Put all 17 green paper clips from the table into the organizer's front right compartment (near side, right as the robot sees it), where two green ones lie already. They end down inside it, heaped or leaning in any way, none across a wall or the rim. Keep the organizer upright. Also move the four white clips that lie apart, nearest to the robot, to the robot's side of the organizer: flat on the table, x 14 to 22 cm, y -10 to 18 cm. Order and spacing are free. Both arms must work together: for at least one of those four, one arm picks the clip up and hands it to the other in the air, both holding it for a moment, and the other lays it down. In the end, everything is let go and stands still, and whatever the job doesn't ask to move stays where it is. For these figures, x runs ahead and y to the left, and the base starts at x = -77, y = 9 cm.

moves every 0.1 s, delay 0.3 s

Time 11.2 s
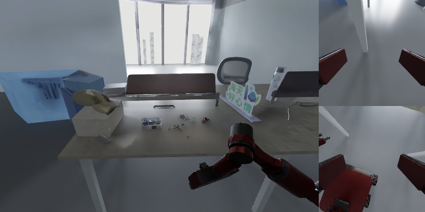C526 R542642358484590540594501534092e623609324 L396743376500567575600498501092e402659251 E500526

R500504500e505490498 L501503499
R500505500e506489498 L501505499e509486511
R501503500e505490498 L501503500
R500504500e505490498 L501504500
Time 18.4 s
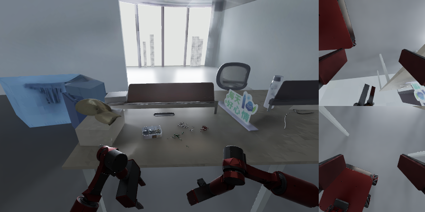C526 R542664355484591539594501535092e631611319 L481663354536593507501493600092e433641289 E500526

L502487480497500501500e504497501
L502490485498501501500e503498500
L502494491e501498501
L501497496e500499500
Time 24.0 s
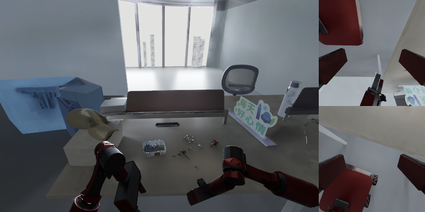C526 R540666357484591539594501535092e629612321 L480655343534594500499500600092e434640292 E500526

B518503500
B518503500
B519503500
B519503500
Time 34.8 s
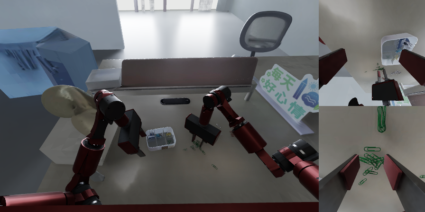C544 R550677360500600500574500432041e602631308 L481652339534594500499500600092e435638288 E500545

R503504503
R501507501
R501506500
R501505500
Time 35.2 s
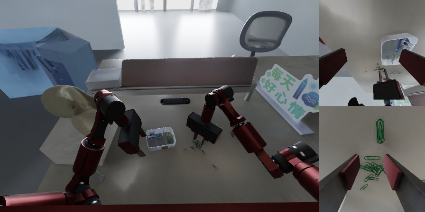C544 R552679362500600500571500430041e602631307 L481652339534594500499500600092e435638288 E500545

R500502500
Re496503497
R500500500500500500495e496503497
R500500500500500500495
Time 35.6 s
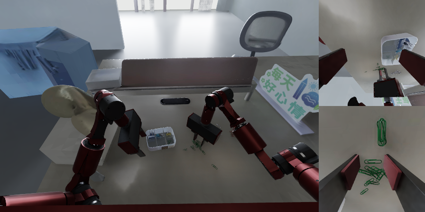C544 R552681362499600500571500430041e602632307 L481652339534594500499500600092e435638288 E500545

R500499500500500500493
R500500500500500500493
R500500500500500500493
R500499500500500500493
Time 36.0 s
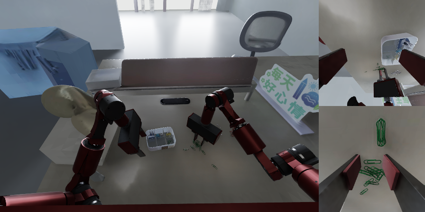C544 R552681362499600500571500430034e601632306 L481652339534594500499500600092e435638288 E500545

R501499500500500500493
R500499500500500500495
R500499500500500500495
R500497500500500500507
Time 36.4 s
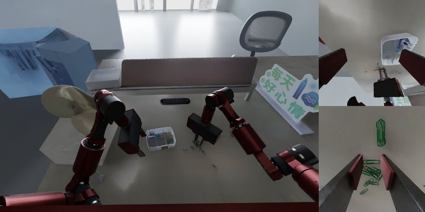C544 R552681362499600500571500430029e601632306 L481652339534594500499500600092e435638288 E500545

R500495500
R500491500
R500487500
R500491500
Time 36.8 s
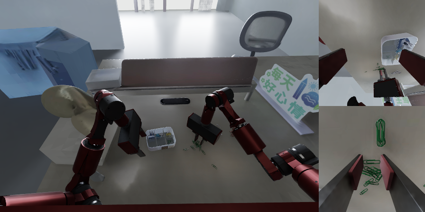C544 R552681361500600499571500430029e601632306 L481652339534594500499500600092e435638288 E500545

R500491500
R500487500
R500486500e494498501
R500485500e493499500
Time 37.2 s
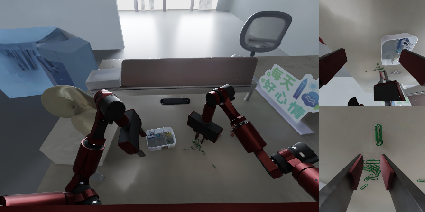C544 R552677361500600499571499430029e600631307 L481652339534594500499500600092e435638288 E500545

R499485500
R500489500
R500495501
hold
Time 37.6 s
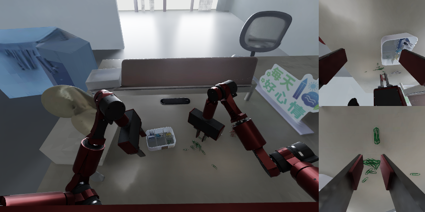C544 R552671361500600499571499430029e599630308 L481652339534594500499500600092e435638288 E500545

hold
hold
R495499500500497500500e497499501
R480498501500490501500e486496503
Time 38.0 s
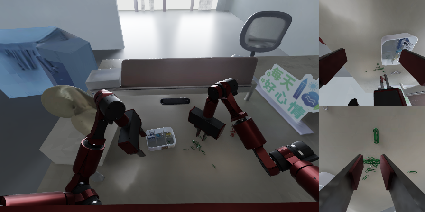C544 R552670361500600499571499430029e598629309 L481652339534594500499500600092e435638288 E500545

R463497501500481501500e473492506
R450496500500475501500e464489507
R444495497500472500500e459486506
R444494495500471500500e458485504
R449494494500473500500e462486502
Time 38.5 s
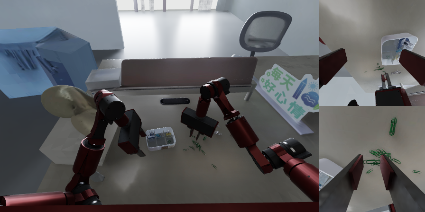C544 R541669362499600499585501447029e591627310 L481652339534594500499500600092e435638288 E500545

R460495493501479499500e470488501
R476496496501488500500e482493500
R490498498500496500500e493497500
hold
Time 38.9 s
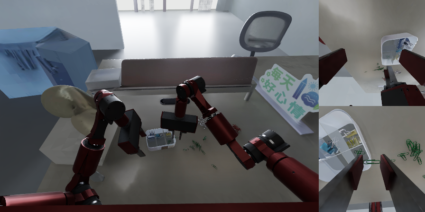C544 R519667359499600499599501486029e575622312 L481652339534594500499500600092e435638288 E500545

hold
hold
hold
R500504500
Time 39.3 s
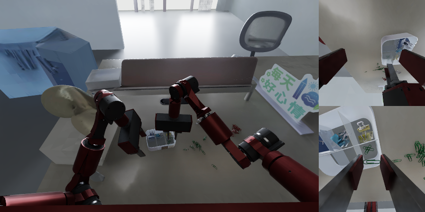C544 R515666359500600499600500493029e571621312 L481652339534594500499500600092e435638288 E500545

R499508501
R499508500
R499507500
R499506500e494505493
R500502500e494504494
hold
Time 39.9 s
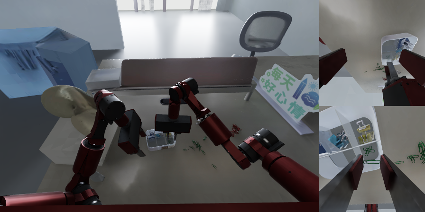C544 R514669359499600500600501492029e570621311 L481652339534594500499500600092e435638288 E500545

R500500500500499500514
R499500499500499500505
R500499499500500500494
R500499500
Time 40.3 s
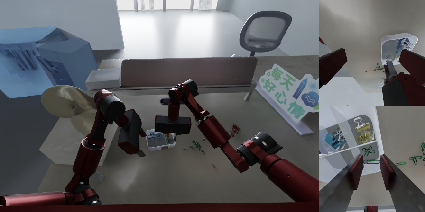C544 R514671359500600500600500493039e569622310 L481652339534594500499500600092e435638288 E500545

hold
hold
hold
hold
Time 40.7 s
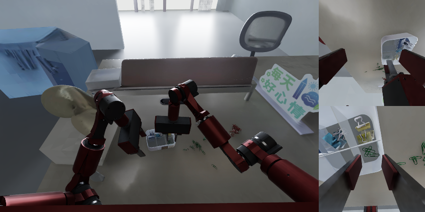C544 R514671359500600499600500493034e569622310 L481652339534594500499500600092e435638288 E500545

hold
R500494500
R500488500
R500485500
R500485500
R500488501e493498498
R500494501e493500496
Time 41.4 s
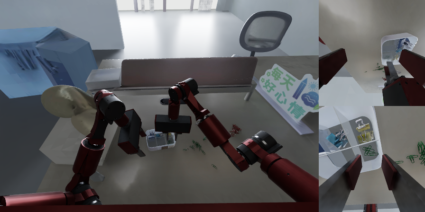C544 R515668359500600499600500493034e569622310 L481652339534594500499500600092e435638288 E500545

R499498499
hold
hold
hold
